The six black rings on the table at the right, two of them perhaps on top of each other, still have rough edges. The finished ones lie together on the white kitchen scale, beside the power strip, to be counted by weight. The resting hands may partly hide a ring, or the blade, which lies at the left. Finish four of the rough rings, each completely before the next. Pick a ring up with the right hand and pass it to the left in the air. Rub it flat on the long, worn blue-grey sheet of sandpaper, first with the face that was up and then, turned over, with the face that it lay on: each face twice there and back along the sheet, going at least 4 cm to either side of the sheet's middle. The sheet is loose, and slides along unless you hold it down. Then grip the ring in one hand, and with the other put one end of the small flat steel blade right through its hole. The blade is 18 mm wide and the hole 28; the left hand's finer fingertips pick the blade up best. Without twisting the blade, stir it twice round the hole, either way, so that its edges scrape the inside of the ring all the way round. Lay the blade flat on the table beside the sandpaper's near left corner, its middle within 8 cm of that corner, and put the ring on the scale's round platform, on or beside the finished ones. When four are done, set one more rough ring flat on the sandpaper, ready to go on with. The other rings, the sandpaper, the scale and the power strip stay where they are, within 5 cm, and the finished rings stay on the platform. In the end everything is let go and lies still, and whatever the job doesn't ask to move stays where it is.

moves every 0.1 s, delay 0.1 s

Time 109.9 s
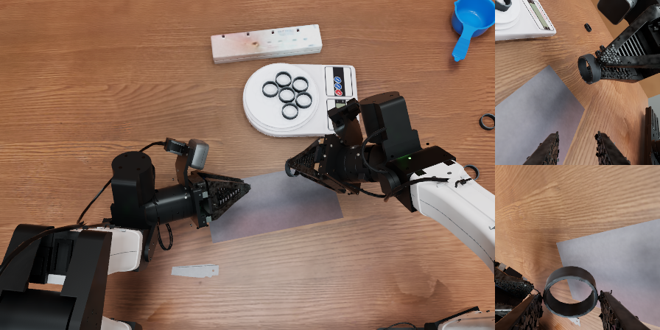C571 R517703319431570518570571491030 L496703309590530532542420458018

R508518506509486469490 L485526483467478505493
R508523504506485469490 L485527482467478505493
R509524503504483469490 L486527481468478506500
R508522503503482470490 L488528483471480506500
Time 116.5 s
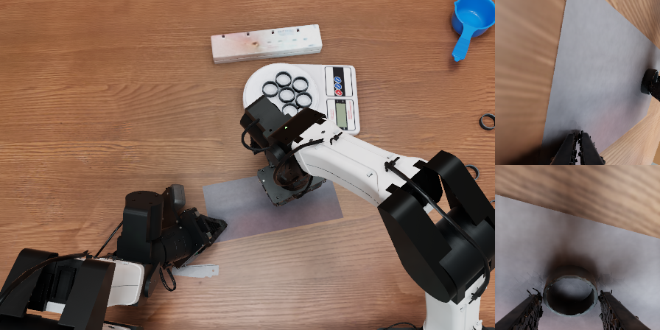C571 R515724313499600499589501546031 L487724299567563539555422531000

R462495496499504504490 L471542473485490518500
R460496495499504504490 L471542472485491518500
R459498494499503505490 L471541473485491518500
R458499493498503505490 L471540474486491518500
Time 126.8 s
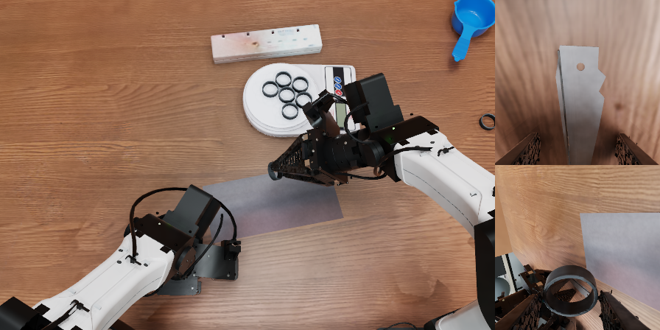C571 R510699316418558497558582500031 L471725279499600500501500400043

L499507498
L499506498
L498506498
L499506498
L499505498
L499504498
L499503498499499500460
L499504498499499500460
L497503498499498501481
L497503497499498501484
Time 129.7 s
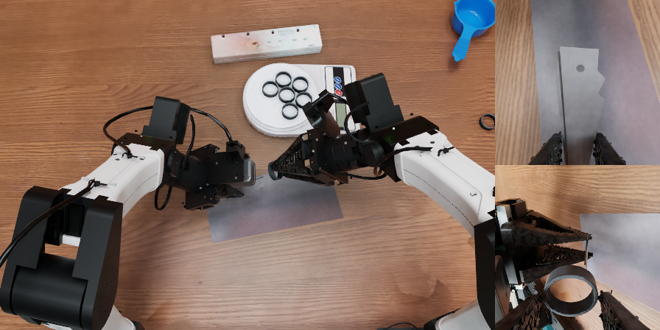C571 R510699316419558497558581500031 L496714314567574500502498400017

L511483509501499495490
L508485508501499496490
L507486507501499496490
L507486507502500497490
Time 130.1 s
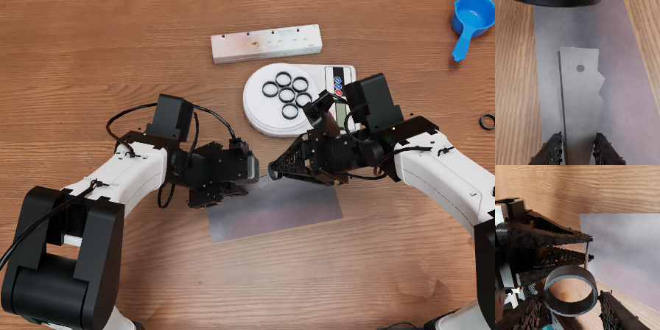C571 R510699316419558497558581500031 L497713314568573500503498400017

L507486507502500497490
L505488506502500497490
L503491505
L502493502
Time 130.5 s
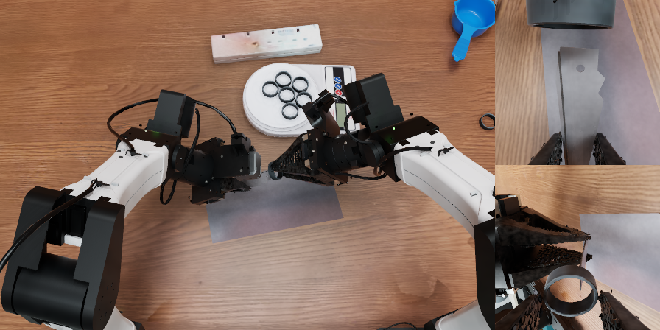C571 R510699316419558497558581500031 L498711316570572501503499400017

L501495502
L500496501
hold
hold
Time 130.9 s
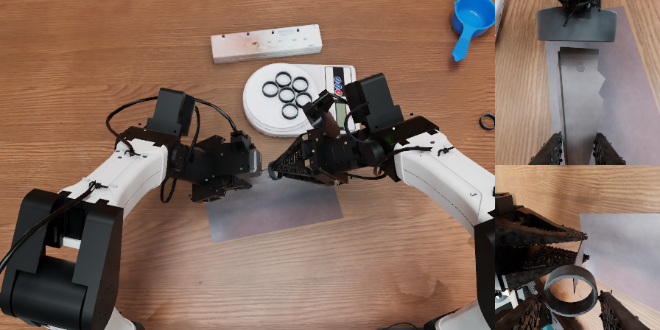C571 R510699316419558497558581500031 L499710316570571502503500400017

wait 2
L501499501
L502497501
L504495501
L505494500
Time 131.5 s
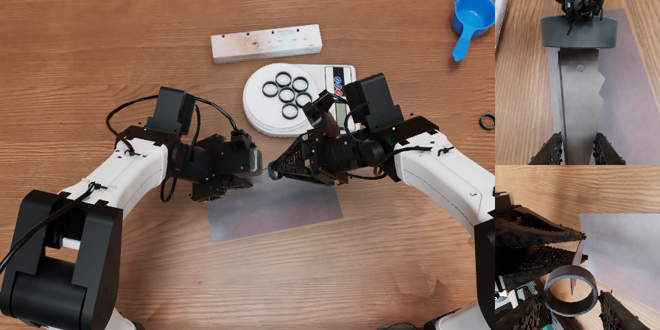C571 R510699316419558497558581500031 L499709317570571502503500400017

L507493501
L509492501
L510492501
L511492501
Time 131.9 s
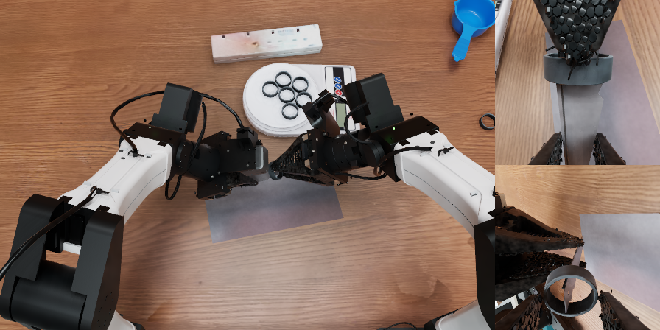C571 R510699316419558497558581500031 L503706317571570502502501400017

L506496501
L502499501
L498502501
L498503501
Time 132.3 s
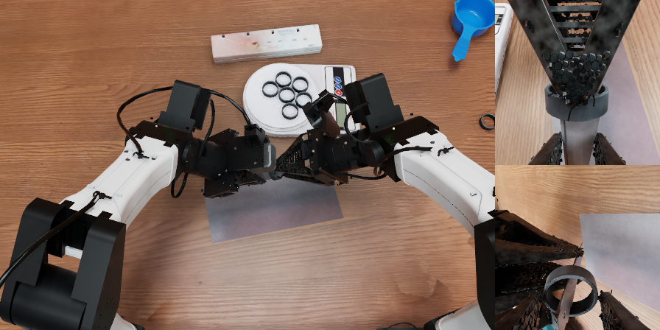C571 R510699316419558497558581500031 L505704317572570501502500400017

L498502501
L498502501
L498502501
L499502501
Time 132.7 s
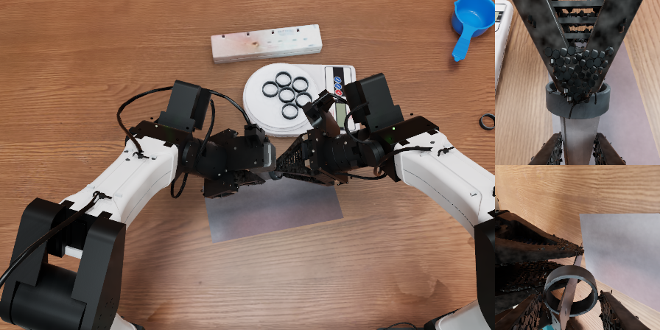C571 R510699316419558497558581500031 L504704317571571502503500400017

hold
hold
hold
hold
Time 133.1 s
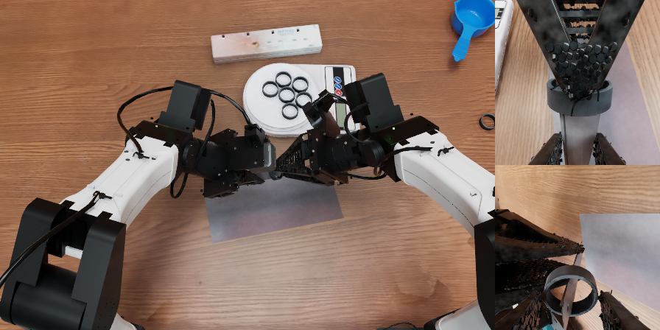C571 R510699316419558497558581500031 L504704317570571502503500400017

L500501492
L499501484
L495495486
L490493492
L490492501
R502502503 L492490507
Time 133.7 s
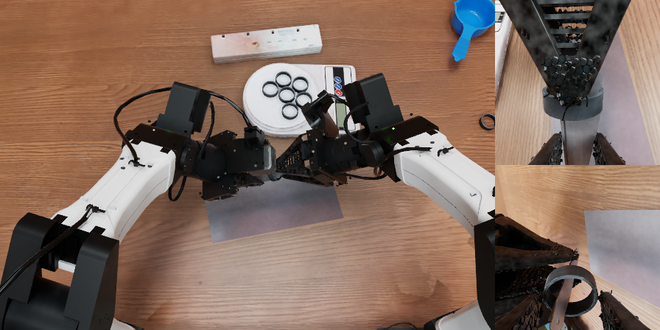C571 R509698315417556495556583500031 L503702315569572503504500400017

R503504504501502496490 L495493514
R504505504501502496490 L498498518501501497490
R504506503501502496490 L503507516500501497490
R503505501500501497490 L506512515500500497490
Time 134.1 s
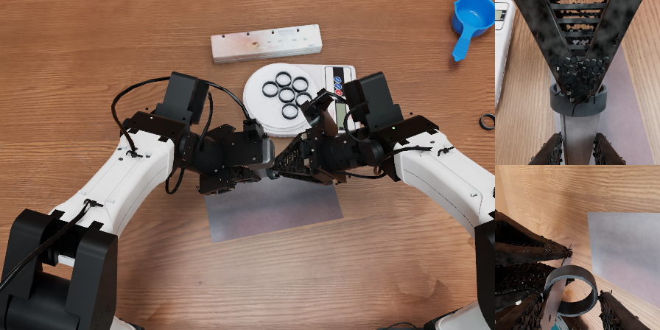C571 R509698316418557497557582501031 L503701317568573500502498400017

R502503499 L508517511501499497490
R500500497 L510521506
R496498493498498503490 L508524496
R493497491497497504490 L505528486495498500490
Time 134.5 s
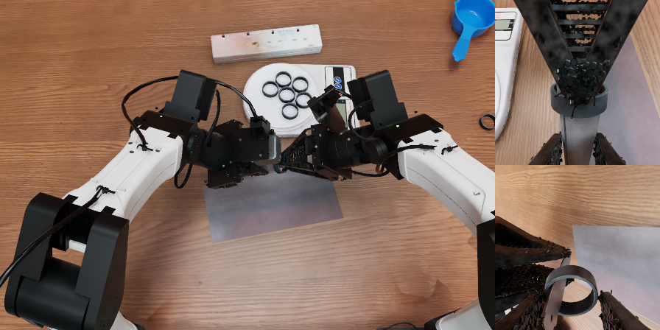C571 R512699319421561502561579500031 L506703320570571504501504400017

R492496489497496504490 L501526480494498501490
R494496492497497504490 L498523475493499502490
R495497495499498503490 L493513476494499502490
R495496498500498503490 L490504478495499502490
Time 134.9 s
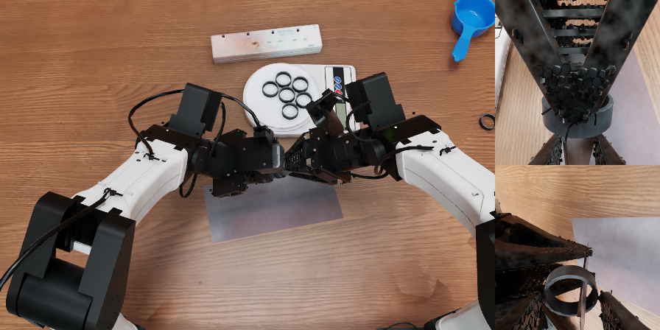C571 R511700317420561499561580499031 L508706318571570504503503400017

R497496500 L487497483496500501490
R499498503 L486492487496500500490
R501500505 L487489493497501499490
R503502507502502498490 L488485502499502498490
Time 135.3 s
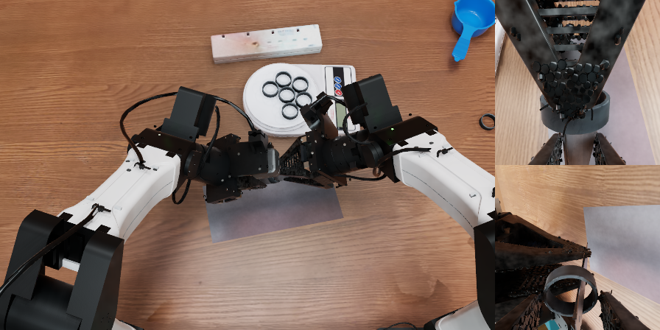C571 R508698314418556495557582500031 L504703314568573503505500400017

R504503507502503498490 L492486510501502497490
R505503506501503497490 L495488516502502496490
R506505505500503497490 L500496516501502496490
R506505503499503496490 L503503517500502496490
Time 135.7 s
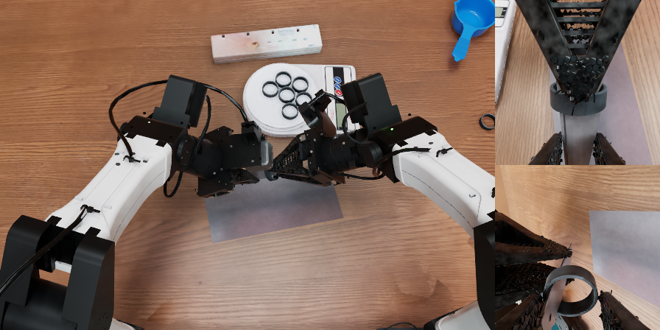C571 R508697315417555496555583502031 L502700316568574502503499400017

R505505502499502497490 L506510515500501496490
R503504500 L508515513
R501502498 L510520507
R498499495 L510524500
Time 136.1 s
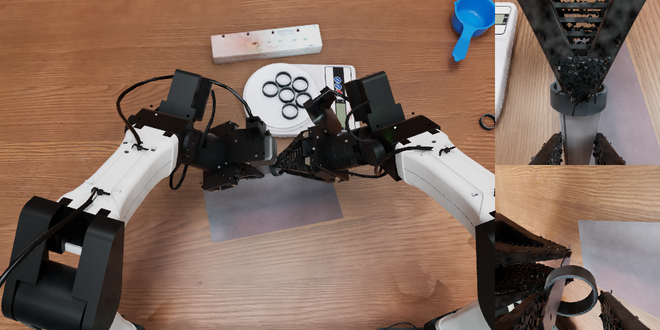C571 R511699318419559501559581501031 L505702319570572501501501400017

R495498493498498502490 L507526490497498500490
R492496491498497504490 L503528483495497501490
R492496493499497504490 L498523478493498501490
R495496495499498503490 L494517476494498502490
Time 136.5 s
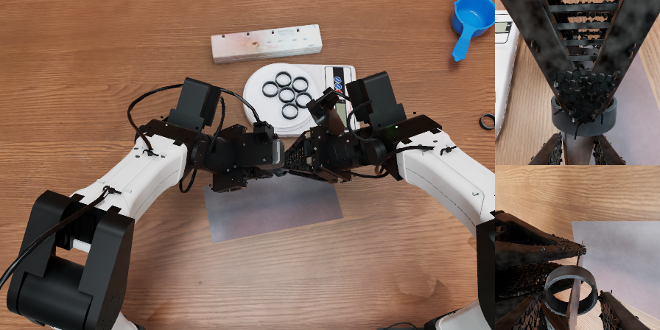C571 R511700318421561500561579499031 L508705319571570504502504400017

R496495497500498503490 L491506479496499502490
R497495500500499503490 L489500480496499502490
R499497502 L487494486496500501490
R501499504 L485490490496501500490
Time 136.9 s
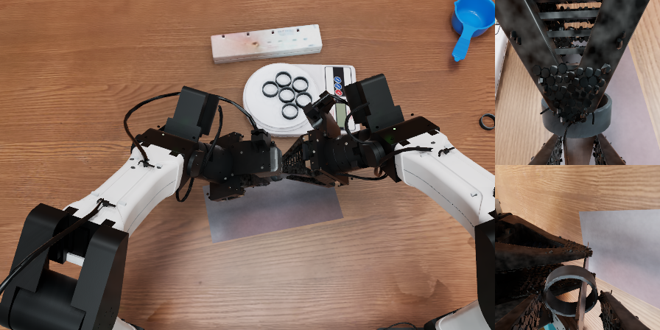C571 R509698315418557496557582499031 L506705316569572505504503400017

R503502507503502498490 L487488498497502498490
R505503508503502497490 L490485508501502497490
R505504507502503496490 L495488514502502497490
R505504505501502497490 L498492516502502497490
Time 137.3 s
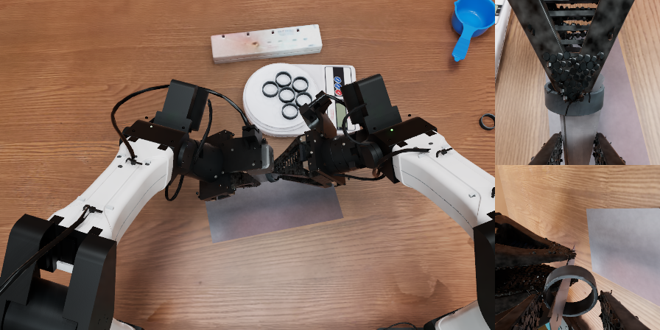C571 R508697315417556495556583501030 L502701315568573502504499400017

R505503505501502497490 L502501517501502496490
R505504504501502497490 L505507517501501496490
R503504501 L507512513500500496490
R501503498 L507514510
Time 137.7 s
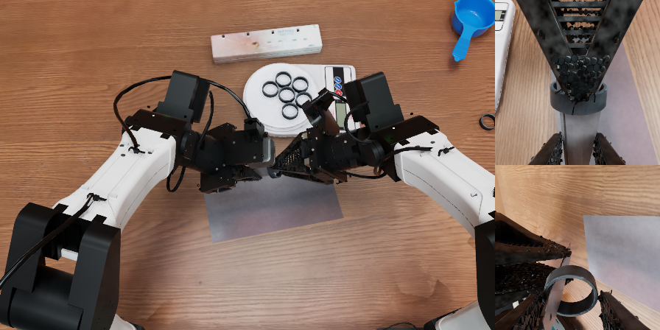C571 R509698317418558498558582501030 L503701318568573500501499400017

R499500496 L506515507
R497498494498498502490 L504514504
R496497493498497503490 L502515500497498499490
R495497492498497503490 L502516497497498499490
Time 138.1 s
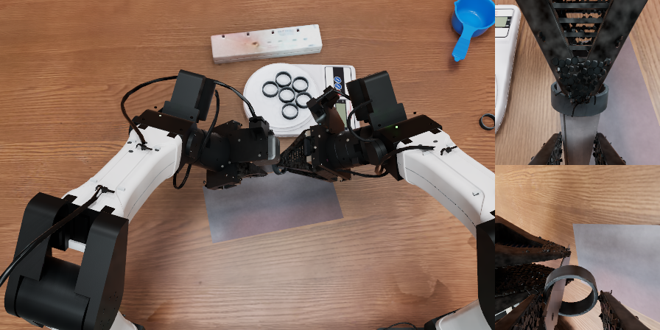C571 R511699319420560502560580500030 L505703320570572502501502400017

R494496493498497503490 L502518495497498499490
R494497493498497503490 L501520493496498500490
R494497494499497503490 L500521491495498501490
R494497494499497503490 L499521492495498501490
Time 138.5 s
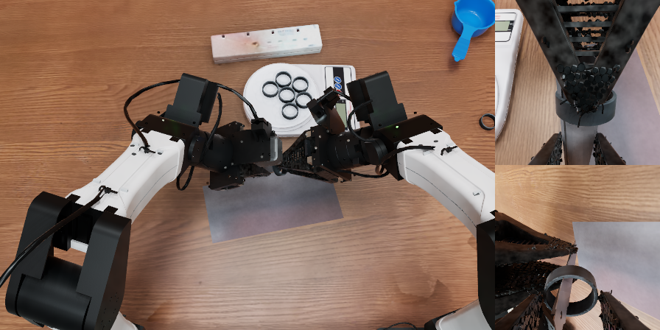C571 R511699318420560501560580499030 L507704320571570504502504400017

R495497495499497503490 L498519492495499501490
R496497496499498502490 L497518493495499502490
R496497496499498502490 L497518493495499502490
R496497496499498502490 L497518493495499502490
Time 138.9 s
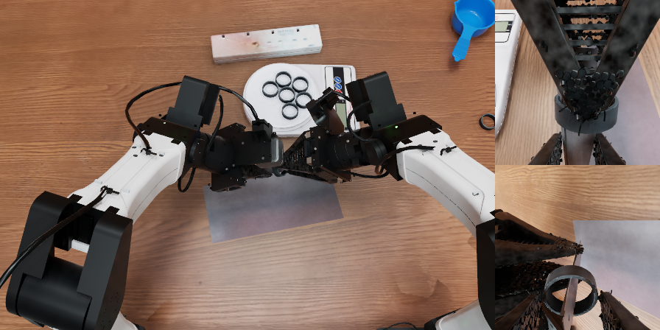C571 R511699318420560500560580499031 L507704320571570504502503400017

R496497497499498502490 L497518493495499502490
R496496498500498503490 L497517495496499502490
R496494499501499503490 L497514496497499502490
R496493499501499503490 L497513497497499502490
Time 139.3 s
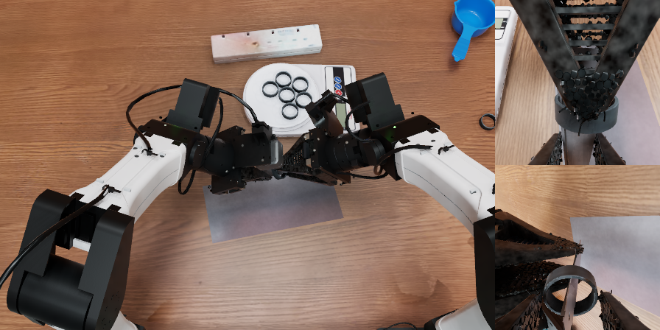C571 R511700317421561499561579498031 L507705319572570503502502400017

R497493499501499503490 L497513497497499503490
R497493499501499503490 L497512497497499503490
R497493499501499503490 L496511493497499503490
R497493499501499503490 L495511489497499503490
R497494499501499503490 L489507489497499503490
R499495501 L484502493499499503490
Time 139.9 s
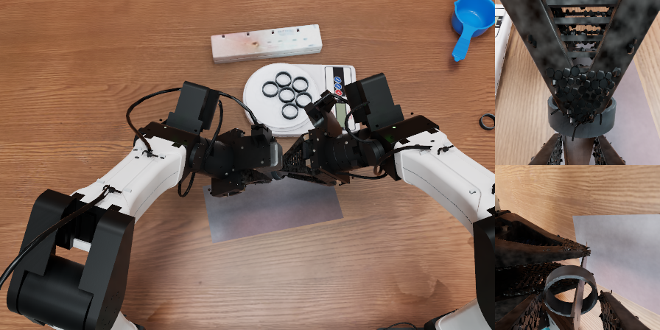C571 R511700316420560498560580498031 L507706317572570502502500400017

R500495503 L479506496
R502497504 L475511498
R503499505502502498490 L472519498500500503490
R505501506502503497490 L469525498500499504490
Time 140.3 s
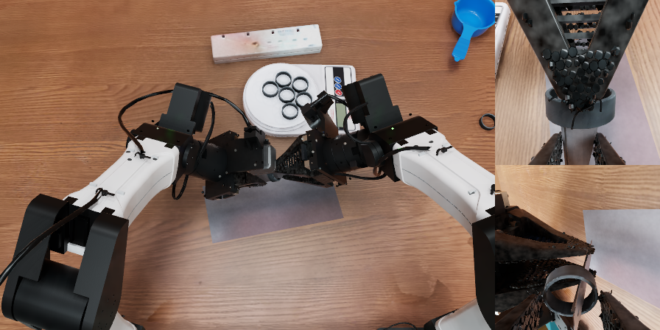C571 R509698315417555495555583500031 L503706316573569501502500400017

R506504506502503496490 L469526493498499508490
R506506506501503495490 L470525486497499511490
R506507507501503495490 L471519476496500517490
R506507508501503494490 L470514467495501520490
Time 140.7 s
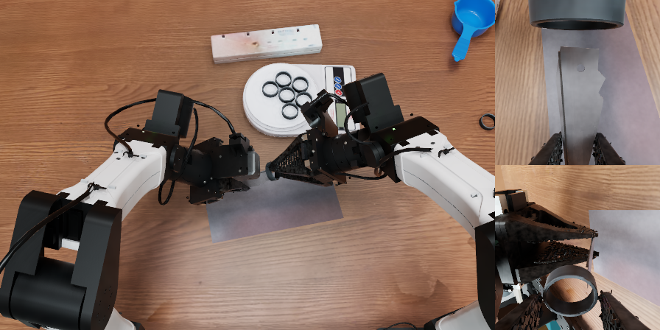C571 R509697315417555496555584501031 L496713313566575499503496400017

R505508519505503491490 L468506463498501524490
R504508530510502487490 L467502462501502527490
R503510548517501481490 L466503458502503529490
R503519558520499475490 L464506456502502531490
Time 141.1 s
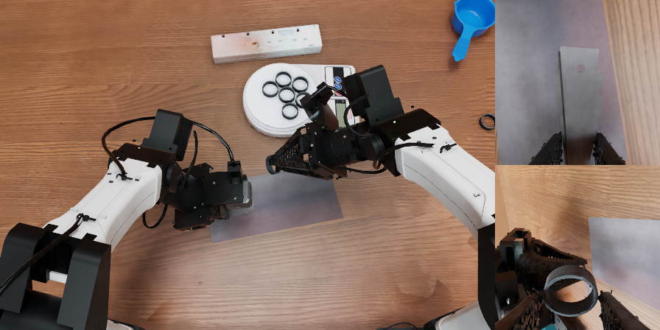C571 R508694319419559499559581505031 L488714301548588495503493400017

R505526567522498469490 L463506458502501531490
R507529572524498466490 L462506459503500530490
R509528575525496464490 L465507466504499527490
R511528576525496463490 L469507471505499524490
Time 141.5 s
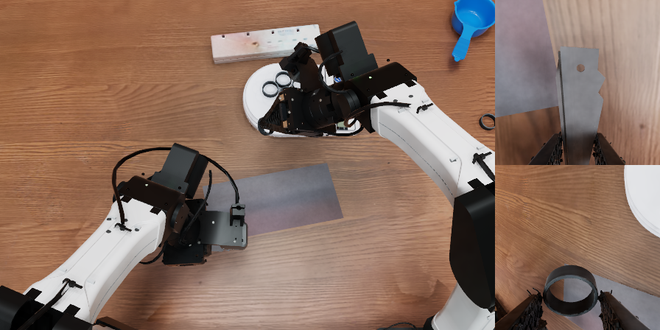C571 R506695337434575509574563523031 L479715287520598496501495400017

R513528576525495462490 L475510481504498518490
R515528575524495461490 L480513486503498513490
R516528568520495463490 L485516491502498509490
R517528562518496465490 L491517495501499505490
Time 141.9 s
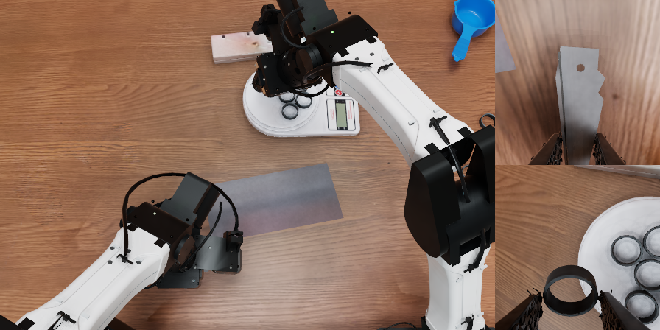C571 R504697361461588526587526543031 L472719280502600499502499400017

R518533544513498473490 L493516497501499503490
R518537529508500480490 L494516495499500503490
R517533517504502485490 L493511493498500503490
R513526514503502489490 L494507494498500503490
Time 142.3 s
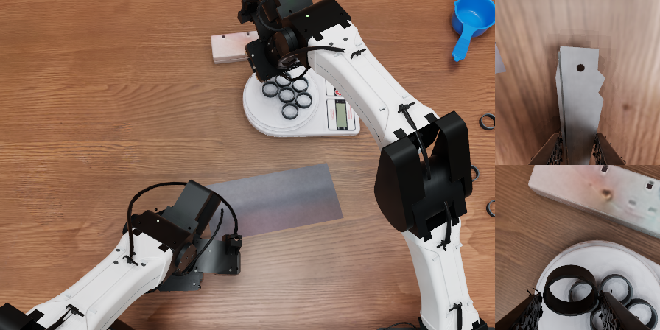C571 R506702369473591532587509548031 L472723281501600502503501400017

R511520512502503491490 L495504495498500502490
R510519511502503492490 L495504495
R509520510501503493490 L496504495
R510522508500503493490 L496504495
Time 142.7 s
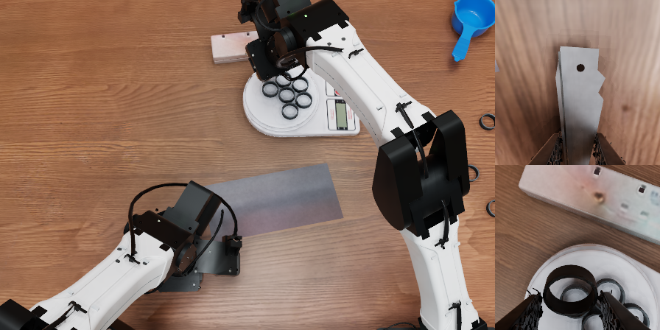C571 R507702370476591534587505548031 L472723280501600501503501400017

R509519506500502494490 L496503496
R507510505501502496490 L497501498
R504502504
R502500502
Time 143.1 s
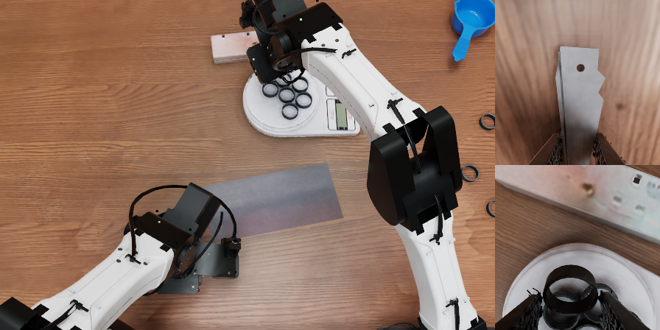C571 R508707372481592534588501547031 L471724279500600500503500400017

hold
hold
hold
hold
R500507498 L500500500500501500534
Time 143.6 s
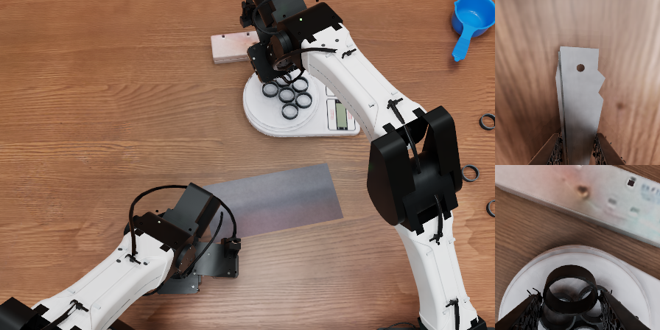C571 R509707372482592535589500546031 L471724279500600500503500400017

R499514498 L500500500500501500534
R501523495 L500500500500500500524
R502527492497500499490
R502522492496500499490 L500494500
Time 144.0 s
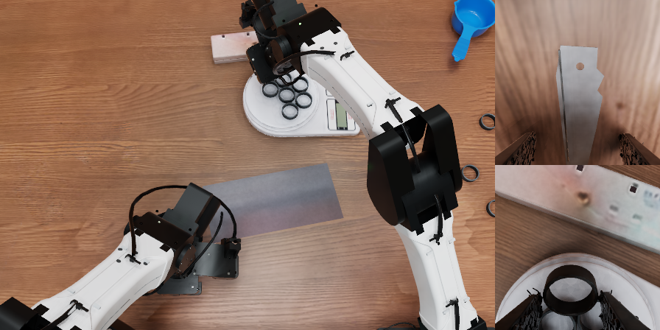C571 R508711374481591538589500546031 L471724279500600500502500400050

R502516492496500498490 L500488500
R502512493497500499490 L500479502499500494500
R501510493 L503470508501500487500
R501510493497500499490 L506467513502500477500
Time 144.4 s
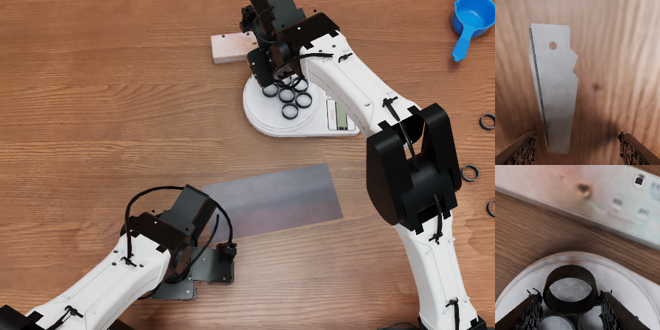C571 R508712373481591537589500546031 L468721276500600494504494400050

R501509493 L508468513503501470500
R501509494 L509472511505503470500
R501508494 L511474511509505472500
R500505496 L512477511510505478500
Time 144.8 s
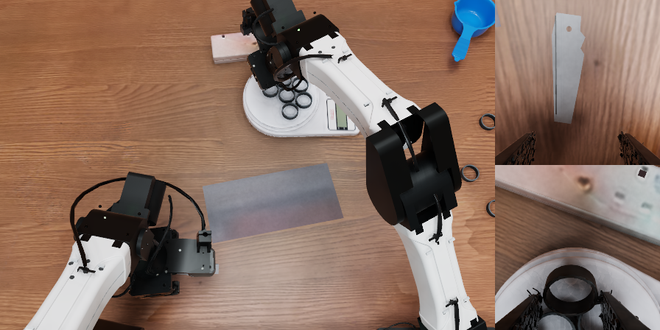C571 R509714373481591536589500547031 L466715277524597495507494400050

R500504497 L511481509509505483500
R500503498 L510486507506504488500
R500502499 L508489506505503491500
L507490506504501494500
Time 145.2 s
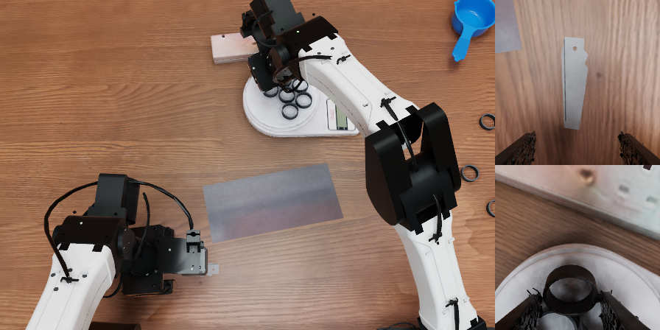C571 R509714372482592535588500547031 L467712278534594499503498400050

L505491505503500495500
L505492505503500496500
L504492505503499496500
L503493506502499497500
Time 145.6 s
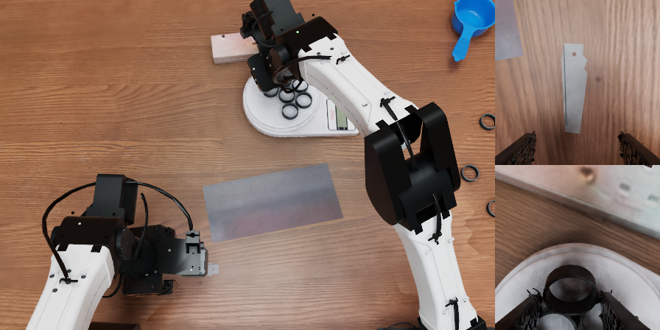C571 R509715372482592535588500547031 L468711278537593500502499400050

L502494505
L501496505
L501498503
hold
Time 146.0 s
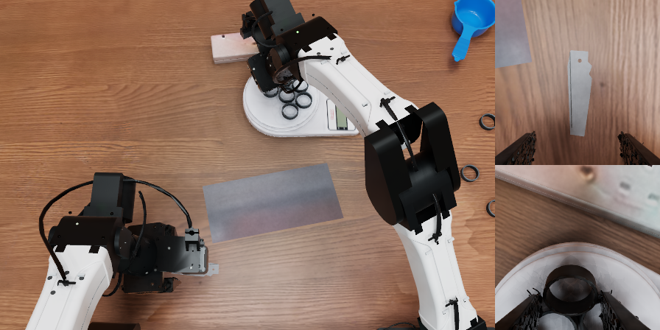C571 R509715372482592535588500547031 L469710279539592501502500400050

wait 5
R500499501501500500514
R500499501501500500513
R500499500500500500511
hold
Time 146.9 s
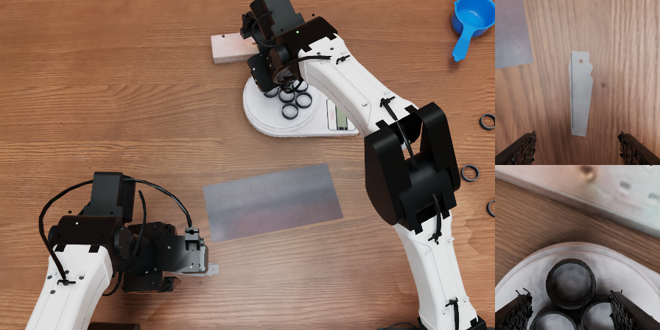C571 R509715372482592535588500547042 L469710279539592501502500400050

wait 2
R499491501502500501500
R499483502503500502500
R499471503505500503500
R499458504507500504500
R517460495506503502500
R534461486504505500500
R554470475501508497500
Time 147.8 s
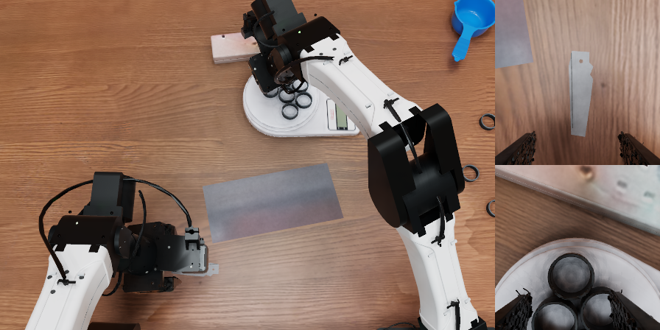C571 R510712369482592535589500546042 L469710279539592501503500400050

R570481473498511495500
R579490470496513494500
R580493468496512494500
R577493466495511495505
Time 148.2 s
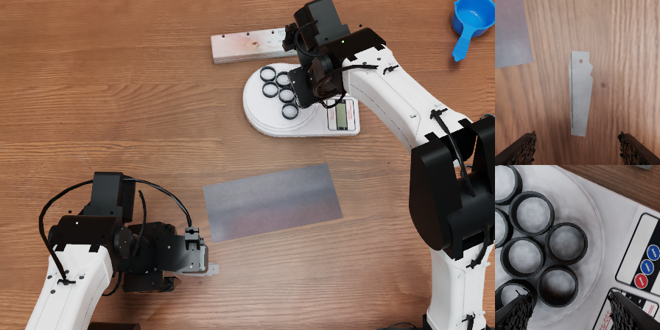C571 R534711357492596528594498535042 L469710279539592501503500400050

R575492465495510495500
R575494464494509496500
R575496463493508496500
R574498462493508497500
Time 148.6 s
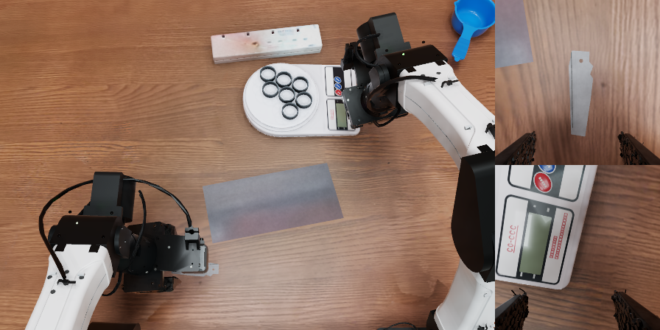C571 R555712347499598520597497523047 L469710279539592501503500400050

R572499462493507498500
R571499461492506500500
R570499460492506501500
R566500462493505502500
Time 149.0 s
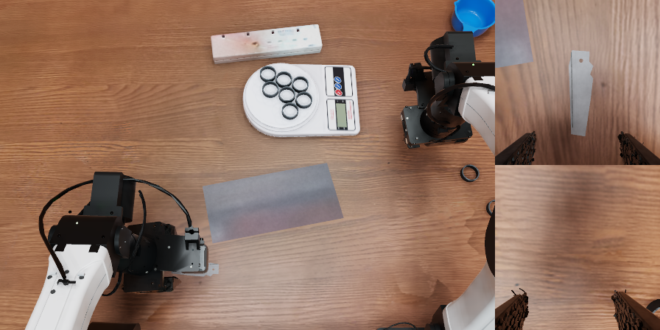C571 R584715333503600507600496508047 L469710279538592501503500400050

R561500463494504503500
R544498471496501503505
R530498478497499502505
R512498487499497502500
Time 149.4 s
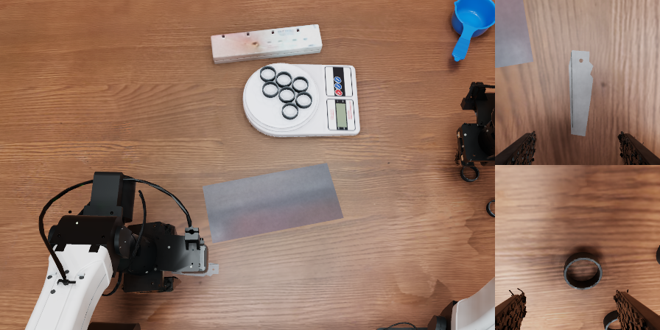C571 R601716324502600500600498499050 L469710279538592501503500400050

R503498492500496502500
R500498494500497502500
R500498494
R500498494
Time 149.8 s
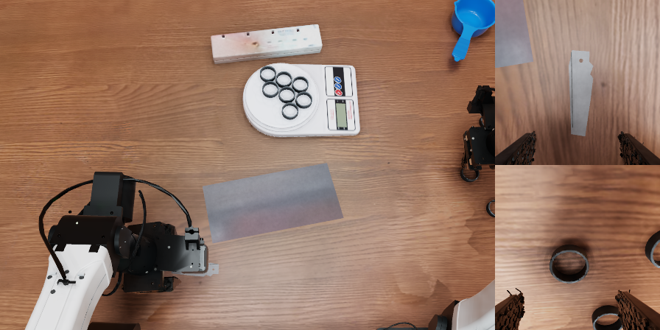C571 R603716323502600500600498502051 L469710279538592501503500400050

R500498494
R499498495
R499498496
R499497499
